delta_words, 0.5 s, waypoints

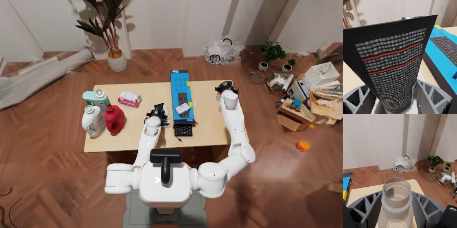R 398 1090 854, 15 47 87, 99 0 -17, 38. L -63 1271 759, 13 51 85, 99 0 -15, 46. Camera 1351, 2 87 50, 100 -2 0

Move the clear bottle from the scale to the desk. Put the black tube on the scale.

R right 98 down 59 away 18 cw 8 close 38 L right 1 down 2 near 1 tipaway 0 open 29
